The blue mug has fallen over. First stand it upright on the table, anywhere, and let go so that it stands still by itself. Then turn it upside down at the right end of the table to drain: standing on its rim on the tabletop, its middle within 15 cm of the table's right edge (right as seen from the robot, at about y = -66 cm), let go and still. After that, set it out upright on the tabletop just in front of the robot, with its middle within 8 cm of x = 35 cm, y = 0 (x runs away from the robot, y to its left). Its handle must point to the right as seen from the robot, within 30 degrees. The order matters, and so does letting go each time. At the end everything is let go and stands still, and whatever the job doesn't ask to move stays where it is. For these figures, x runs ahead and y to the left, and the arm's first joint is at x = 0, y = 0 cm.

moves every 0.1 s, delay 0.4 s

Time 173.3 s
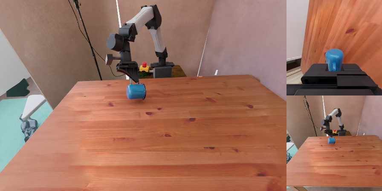C537 R489582386510582443462556574007

R545469511506502483493
R539470510505502485493
R542469512507502484493
R544468514508503483493
R538468512506503486493
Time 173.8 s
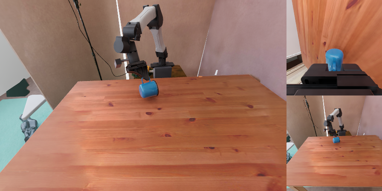C537 R505582390526586456473550582007

R541469515508503485493
R544469518511503484493
R537469516508503486493
R540470519510504485493
R541471521512505485493
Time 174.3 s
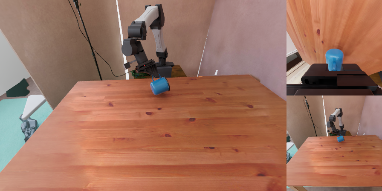C537 R517580394537587468481541589007

R534473518510504487493
R538478523513504486493
R541483526516505485493
R534485523513505487493
R535489525514505487493
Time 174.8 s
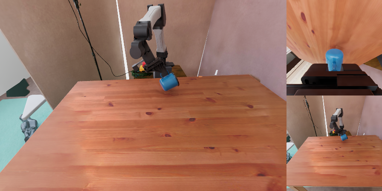C537 R531577399548586483488526596007

R534491525515506487493
R528496524515506488493
R521499521513505489493
R506499513508504492493
R493504509505504494493
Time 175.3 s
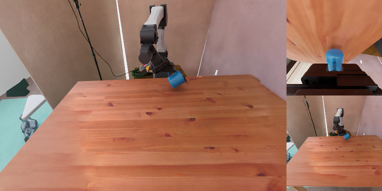C537 R540580406556583497492509599007

R482508507504503496493
R474513506504502496493
R468519506503501498493
R465523504
R464528504500498504493
